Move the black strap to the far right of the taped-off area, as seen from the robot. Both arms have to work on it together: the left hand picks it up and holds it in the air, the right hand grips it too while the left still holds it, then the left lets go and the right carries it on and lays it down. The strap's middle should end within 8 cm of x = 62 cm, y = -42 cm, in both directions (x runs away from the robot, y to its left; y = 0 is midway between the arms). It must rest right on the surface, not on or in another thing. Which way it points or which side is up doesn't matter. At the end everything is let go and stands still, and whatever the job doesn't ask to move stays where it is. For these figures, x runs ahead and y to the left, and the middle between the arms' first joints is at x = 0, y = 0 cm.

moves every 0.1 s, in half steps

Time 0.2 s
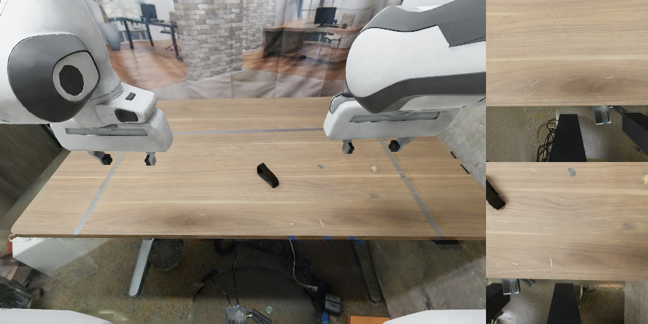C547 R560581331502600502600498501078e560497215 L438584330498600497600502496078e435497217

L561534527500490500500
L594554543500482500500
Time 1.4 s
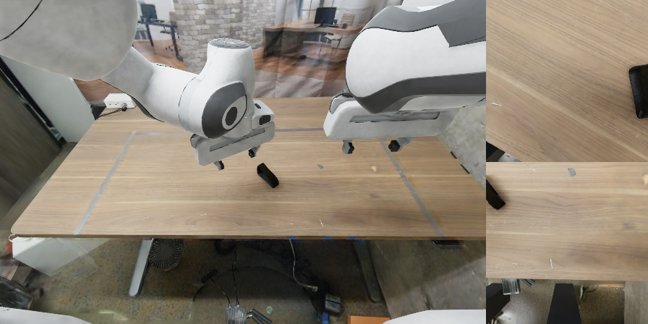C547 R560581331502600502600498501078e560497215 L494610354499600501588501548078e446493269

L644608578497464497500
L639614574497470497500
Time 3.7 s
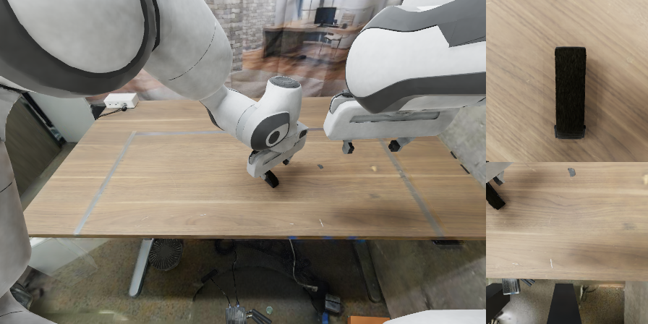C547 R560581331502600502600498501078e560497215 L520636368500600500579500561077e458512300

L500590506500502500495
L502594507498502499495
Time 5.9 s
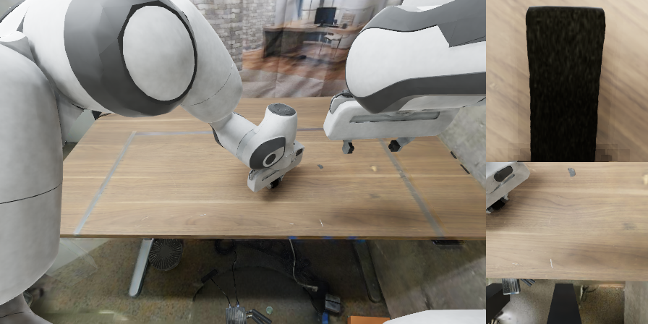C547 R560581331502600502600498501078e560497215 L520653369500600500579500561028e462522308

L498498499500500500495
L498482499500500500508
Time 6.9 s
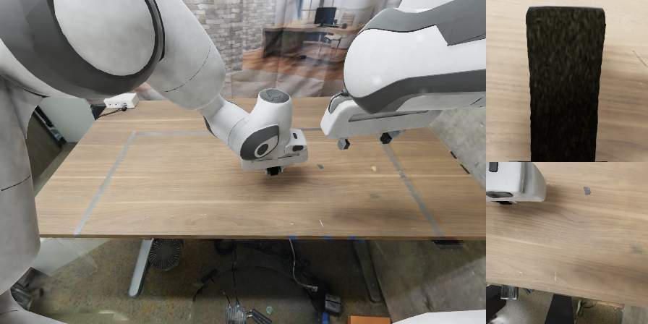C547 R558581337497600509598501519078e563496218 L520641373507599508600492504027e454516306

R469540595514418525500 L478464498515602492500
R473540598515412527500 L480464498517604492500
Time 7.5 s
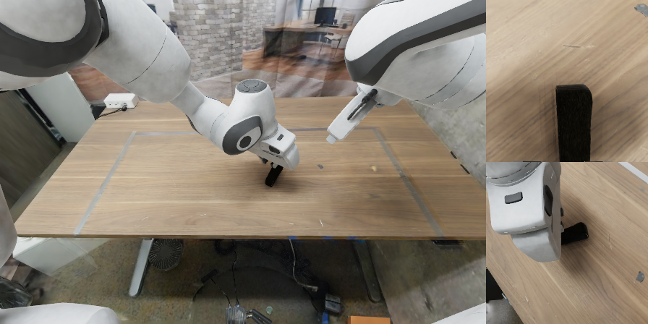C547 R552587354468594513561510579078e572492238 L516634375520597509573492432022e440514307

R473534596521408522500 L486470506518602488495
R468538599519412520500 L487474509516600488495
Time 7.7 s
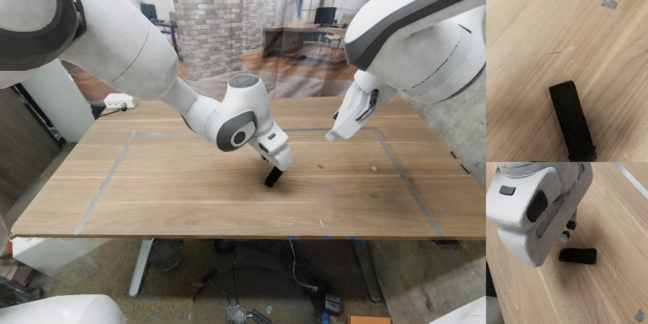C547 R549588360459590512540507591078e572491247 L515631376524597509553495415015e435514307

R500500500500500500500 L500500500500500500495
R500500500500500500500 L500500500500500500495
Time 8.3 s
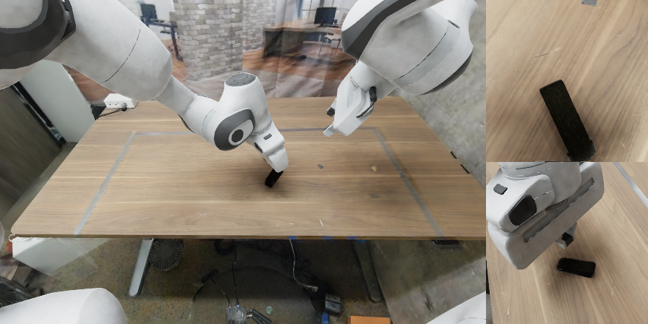C547 R549589364456589510533506594078e570491252 L515631375525596507546494412000e433515308

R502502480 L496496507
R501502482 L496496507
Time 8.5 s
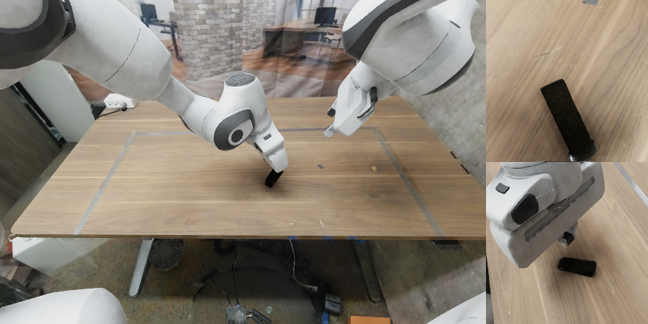C547 R549589363456589510534506594078e571491251 L514631375525596507547494412000e433515308

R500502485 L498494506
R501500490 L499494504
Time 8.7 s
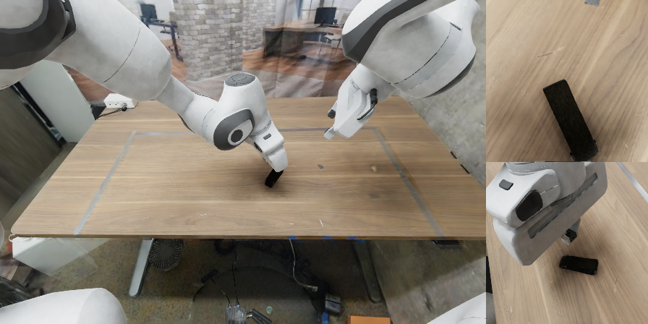C547 R549589362457590510534506594078e571491250 L514631375525596508547495412000e433515308

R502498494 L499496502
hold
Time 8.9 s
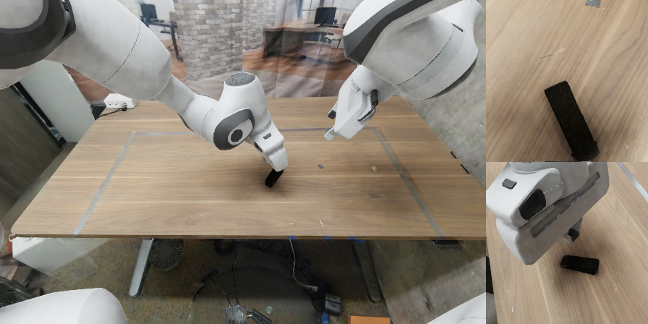C547 R549589361457589510535506594078e572491249 L514631376525596508547495412000e433515308

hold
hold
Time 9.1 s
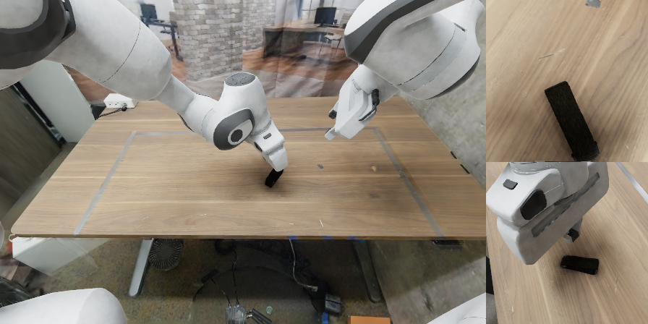C547 R549589361456589511535506594078e572491248 L514630376525596508547495412000e433515308

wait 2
L502504494499494504540
L506512487496488507540
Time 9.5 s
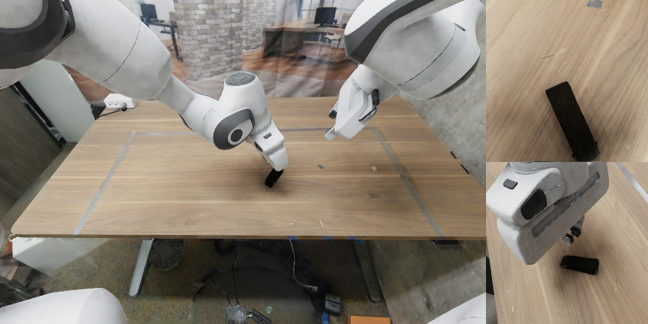C547 R549589361456589511535506594078e572491248 L514631376525596509549495413021e434515308

L510528478491470516540
L514542473486454527540
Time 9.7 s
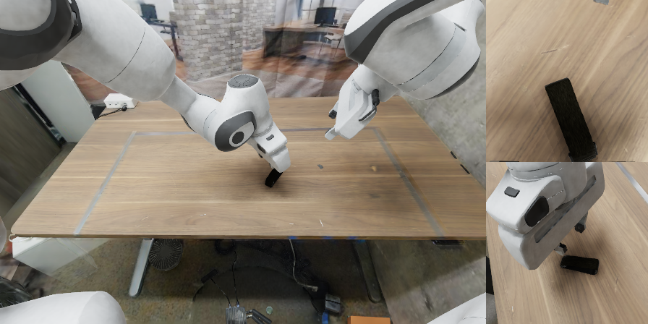C547 R549589361456589511535506594078e572491248 L515633374522597508556495417054e436515308

L516552473482442534531
L517556478479436540516
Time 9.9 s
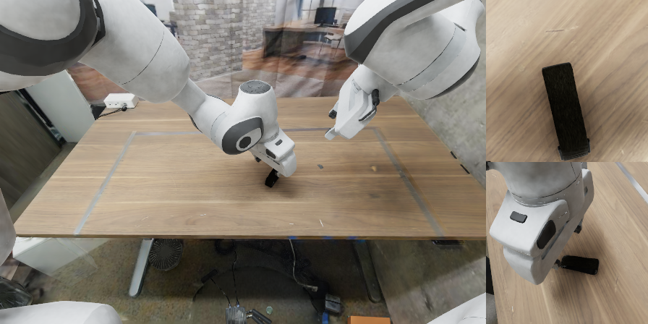C547 R549589361456589511535506594078e572491248 L515637372512599506569496427077e442515308

L514562487485452531500
L510570494488466522500
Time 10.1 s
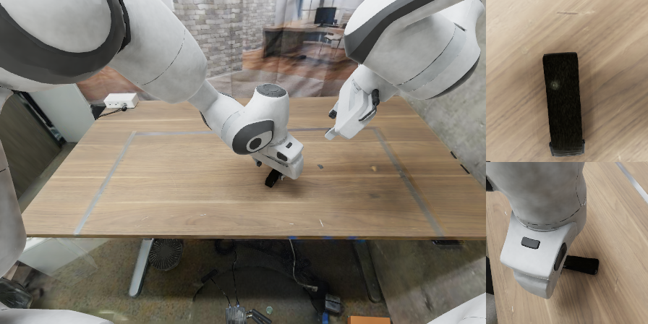C547 R549589361456589511535506594078e572491248 L517640370503600504578500437077e448516307

L504576499491482510495
L501582502492492506495
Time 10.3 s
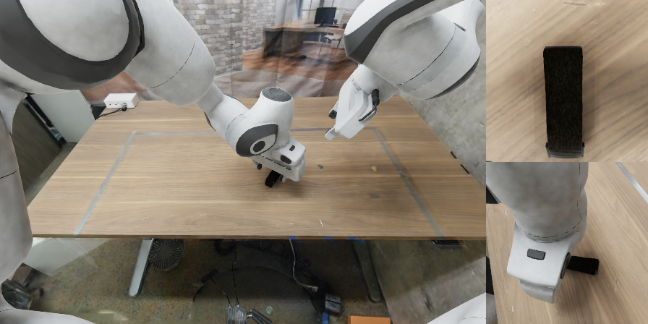C547 R549589361456589511535506594078e572491248 L516643370500600504581502441071e450517308

L503578503493498502495
L509570505494500500495
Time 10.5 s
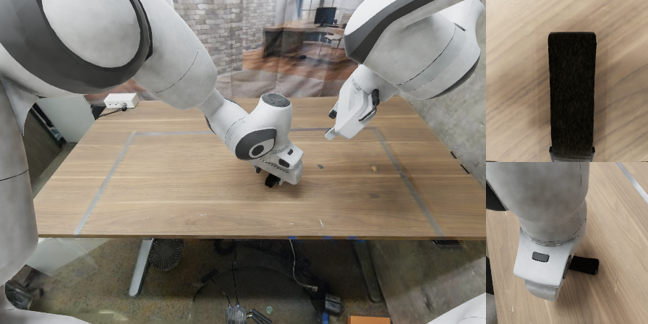C547 R549589361456589511535506594078e572491248 L515646370499600503581503442068e451519310

L513552504494500498495
L516540502496500499495
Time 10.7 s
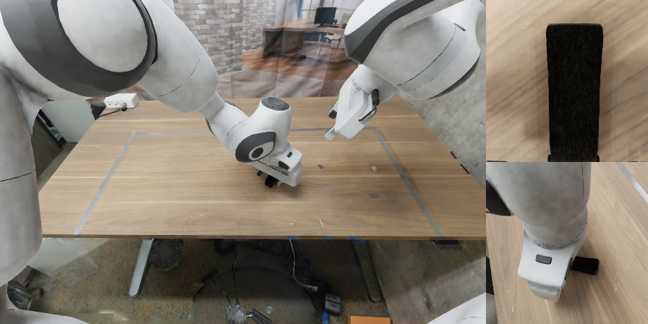C547 R549589361456589511535506594078e572491248 L515649370499600502581502442060e451520311

L514530502496500499495
L514526502496500499495
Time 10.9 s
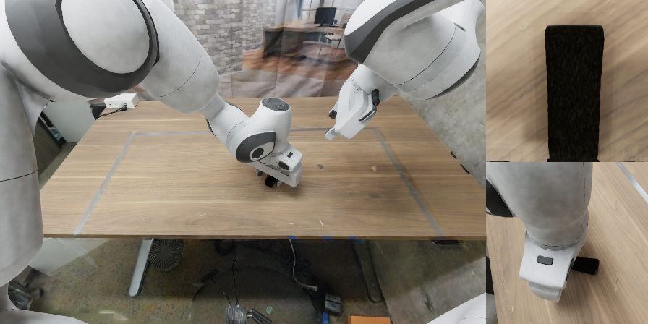C547 R549589361456589511535506594078e572491248 L516649370499600502581502442053e451521311

L513526499496502499495
L513526499496502499495
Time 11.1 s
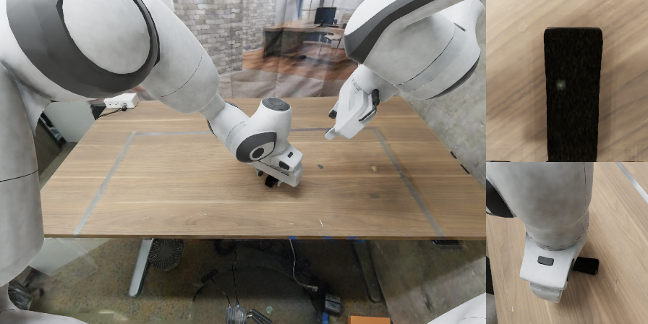C547 R549589361456589511535506594078e572491248 L516649370499600502581502442048e452521311

L511526499496502499495
L508520500498500499495
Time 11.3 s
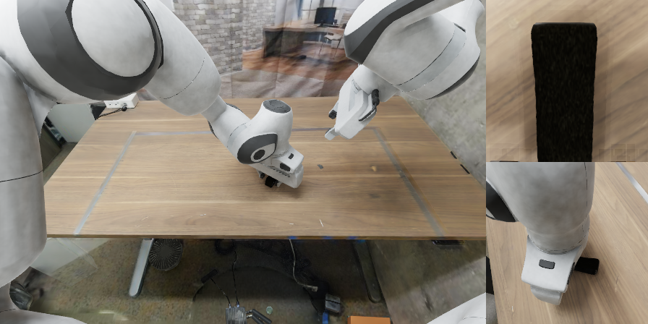C547 R549589361457589511535506594078e572491249 L517651370499600501581502442045e452522312

L504512501498500499495
L501504502500500500495
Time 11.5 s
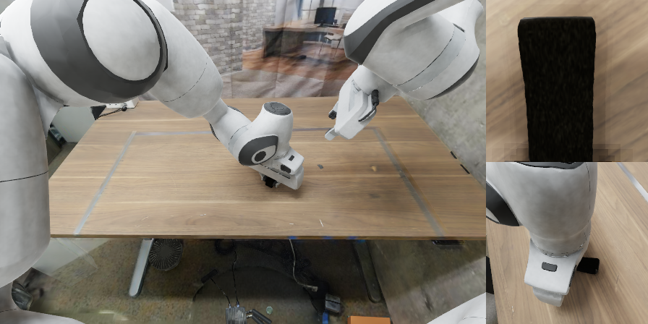C547 R549589361457589510535506594078e572491249 L517653370499600500581501442031e453524313

L499496502500500500495
L498492501502502501495
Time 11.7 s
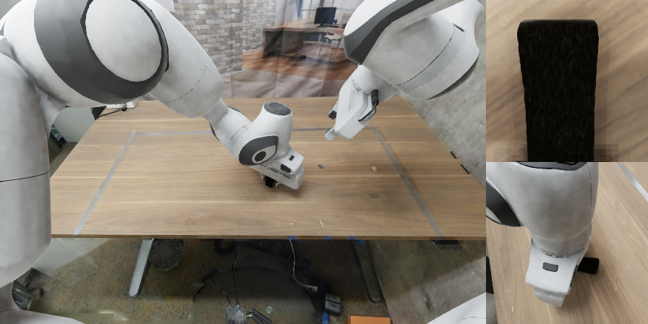C547 R549589361457590510535506594078e571491249 L517653370499600500582501442029e453524313

L498492499500502500495
L497494497500502500495
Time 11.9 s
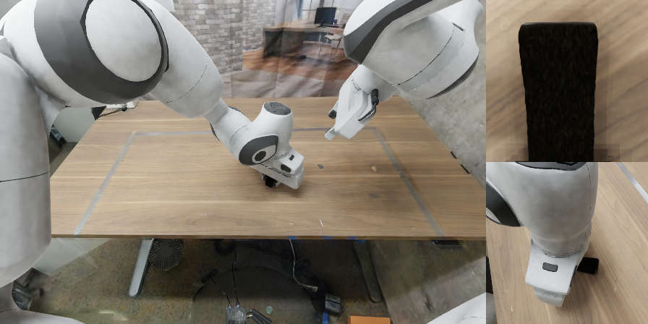C547 R549589362457590511535506594078e571491249 L518653371499600501581501442029e453524313

L497494497500502500495
L497494497500502500495
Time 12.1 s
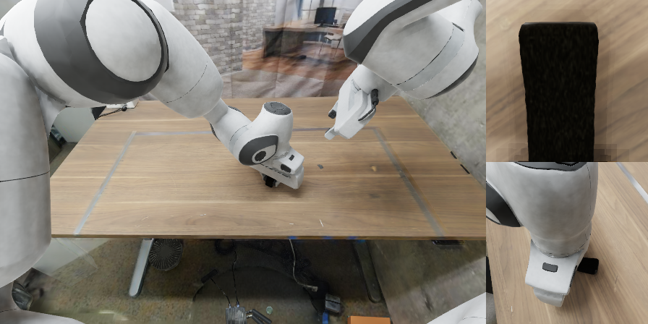C547 R549589362457590511535506594078e571491249 L518653371499600501581501442027e453524313

L497494497500502500495
L497494497500502500495
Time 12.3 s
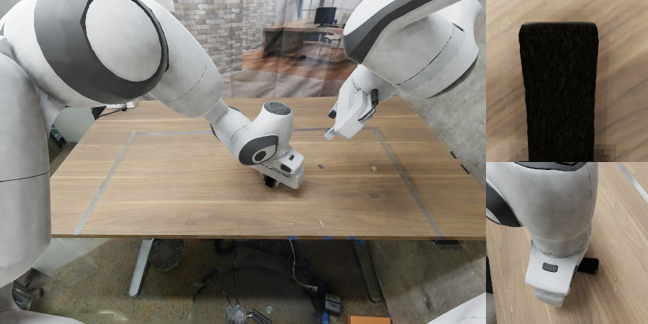C547 R549589362457590511535506594078e571491249 L518653371499600501581501442026e453524313

L497476497500502500508
L496460499501504498500
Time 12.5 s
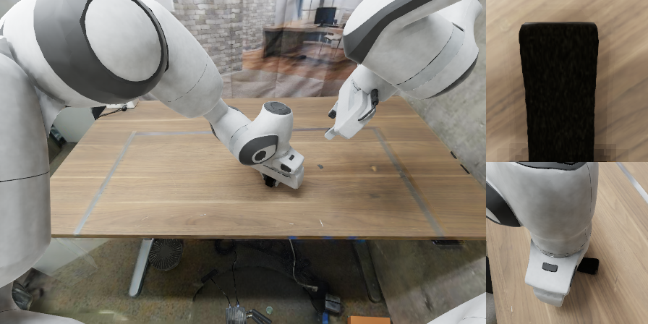C547 R549589362457590511535506594078e571491249 L518653371499600501581501442026e453524313

L499434504505528491500
L498416508507550483500
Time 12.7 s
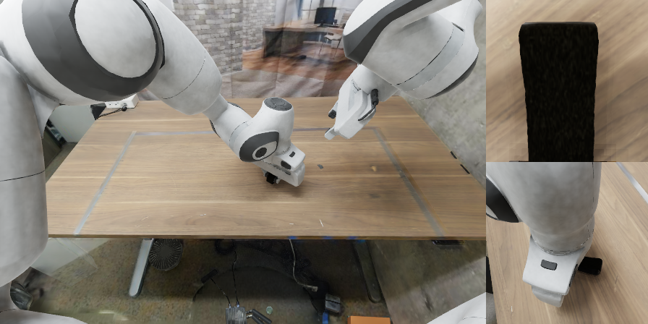C547 R549589362457590511535506594078e571491249 L519648372502600503576501435026e451522312

R497506510501494502500 L493410510511572476500
R496510522503490503500 L490414512512584472500
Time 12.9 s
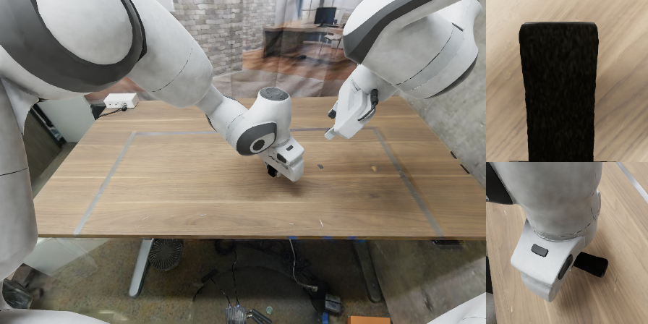C547 R549589362457590510534505594078e571491250 L520641374508600505562499421026e447520311

R494518544507472506500 L488422513512590470500
R493526562509456511500 L492430512511590468500
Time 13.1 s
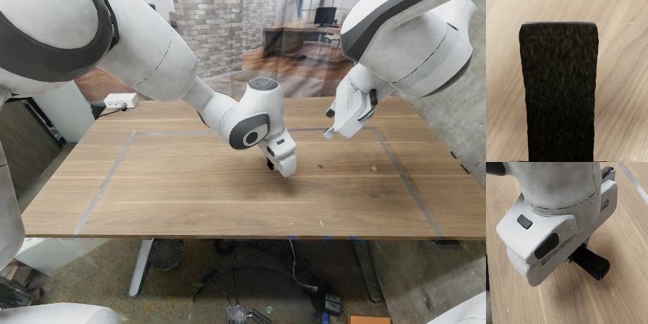C547 R548590364455589509528504596078e570491253 L519635376516599506540499408026e440518311

R492532575509452513500 L499438512508580471500
R493538579509452511500 L503444513508568473500
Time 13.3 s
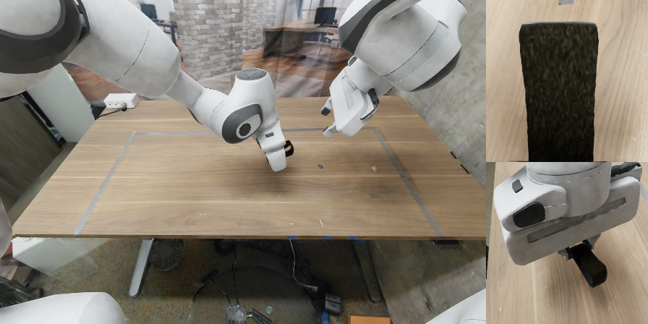C547 R548591367452587507518503598078e568491258 L518631378521598506524501403026e435517310

R491536568507466506500 L510460509502548478500
R487532553505480505500 L513472504499534483500
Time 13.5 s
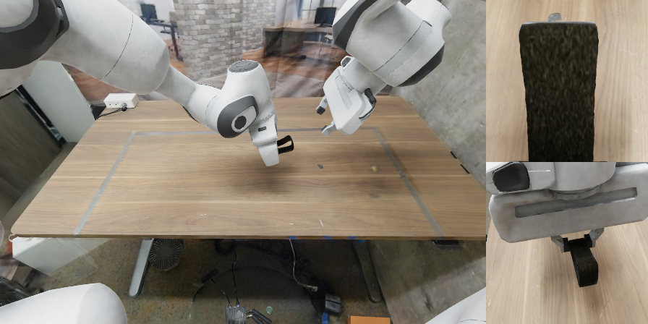C547 R547595373451587503507501600078e562492267 L517625380527596506506504400027e430517310

R489520532503490505500 L515490498493520488500
R492506514502494507500 L514498496493510490500
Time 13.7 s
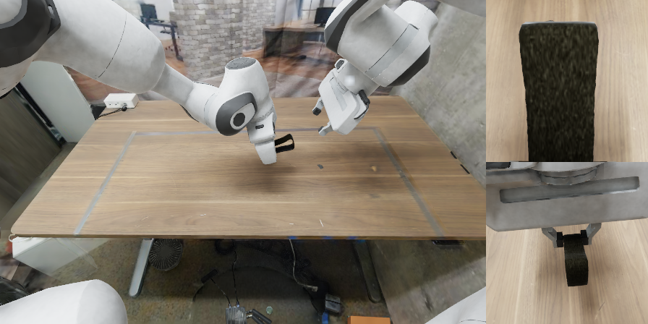C547 R546597376452588501505501600078e559493271 L518624380529596505501505400026e428517310

R496494505502496507500 L513504497492504492500
R498488501504498509500 L511504499491500493500
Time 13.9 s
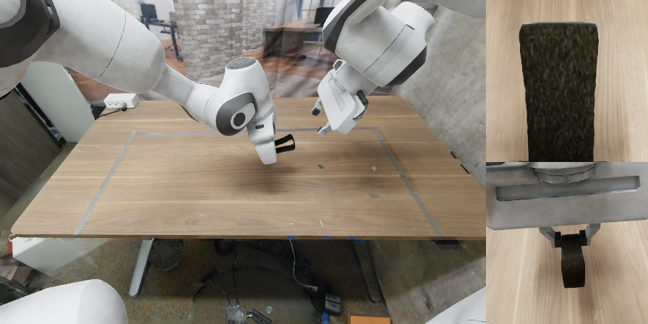C547 R546598376452588501504501600078e559494272 L518624379529595505500505400026e428517310

R498488499504498509500 L508504500491500493500
R498490499504498509500 L508504500491500493500
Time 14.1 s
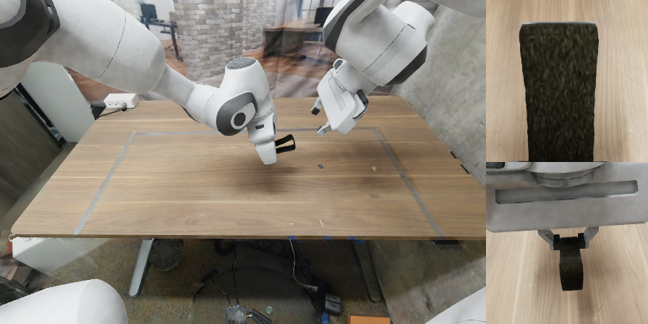C547 R546597376451587501504501600078e559494272 L518624379530595504500504400027e428518310

R501492498502500507500 L508504502491500493500
R502494499 L505504504495498496500
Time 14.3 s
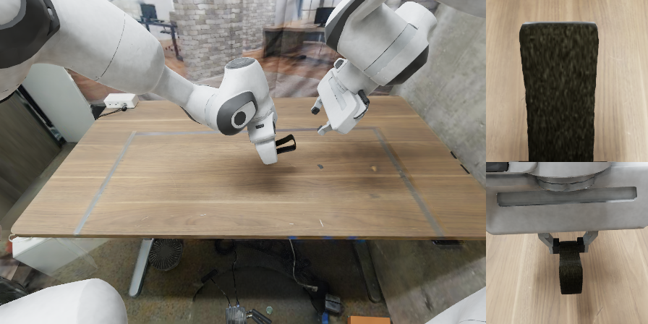C547 R546597376449586502503500600078e559494272 L519624379531595502500502400027e427519311

R501496498 L503504503
R501496498
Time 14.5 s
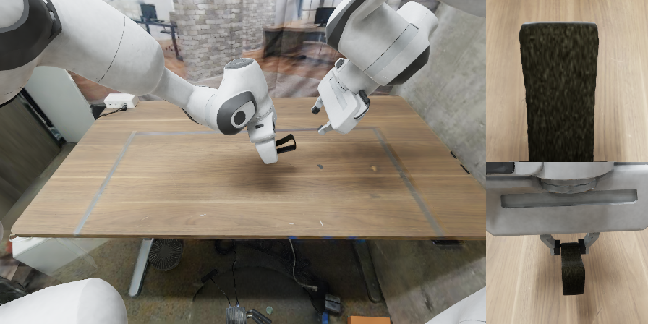C547 R546597376449586502504500600078e559494272 L519625379532595501500501400026e427520312

R499496498
R501496498
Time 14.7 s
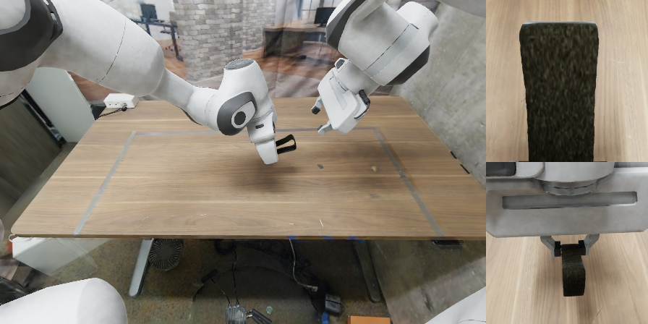C547 R546597376449586502503500600078e559494272 L519625379533595501500501400026e426520312

R501496498 L498496499
R501496498 L498496499
R499496498
R499498498
R499498498
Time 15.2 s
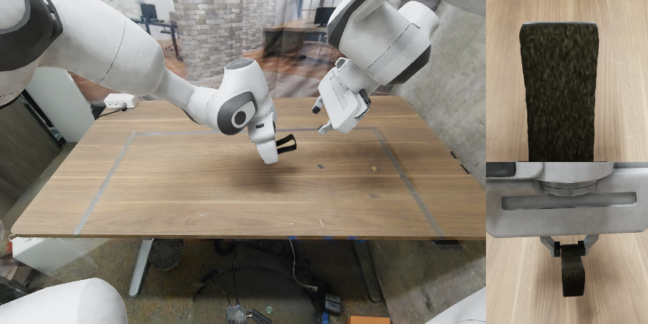C547 R546596376449586502504500600078e559494272 L519625379533595501500501400027e427520312

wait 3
R499502498
R499502498
hold
hold
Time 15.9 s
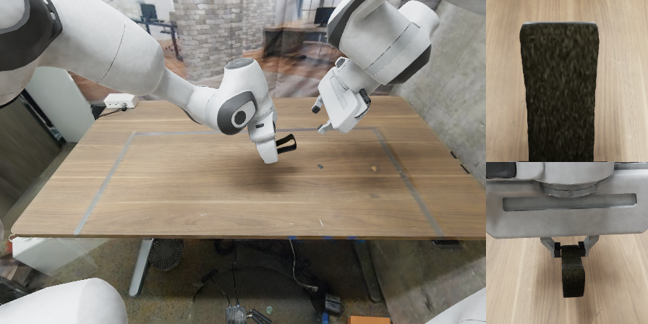C547 R546596376448586502503500600078e559494272 L519625380532595501500501400026e427520312

hold
hold
